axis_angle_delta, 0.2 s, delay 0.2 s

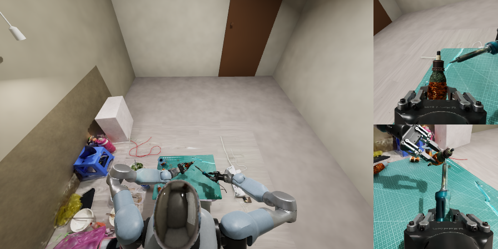R 454 -187 113, 36 74 -57, 88 -47 -4, 29. L 538 -13 131, 60 -58 -55, -80 -46 -38, 37. Camera -53 -36 1360, 67 3 -75, 2 -100 -2

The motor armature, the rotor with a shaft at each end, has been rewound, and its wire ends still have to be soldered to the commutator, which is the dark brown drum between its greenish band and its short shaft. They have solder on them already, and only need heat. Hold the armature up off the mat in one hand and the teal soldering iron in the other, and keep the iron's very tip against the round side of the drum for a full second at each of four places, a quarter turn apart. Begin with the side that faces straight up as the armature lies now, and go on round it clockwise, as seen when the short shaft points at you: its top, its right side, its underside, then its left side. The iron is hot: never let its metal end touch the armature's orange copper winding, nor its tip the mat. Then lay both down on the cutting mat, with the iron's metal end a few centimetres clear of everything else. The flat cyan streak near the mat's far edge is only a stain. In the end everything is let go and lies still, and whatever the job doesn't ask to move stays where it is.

right position: 0.1 -0.1 -0.1; rotation: -0.98 -0.21 -0.05 0.3; gripper: 0.0
left position: 0.0 0.0 0.1; gripper: 0.0
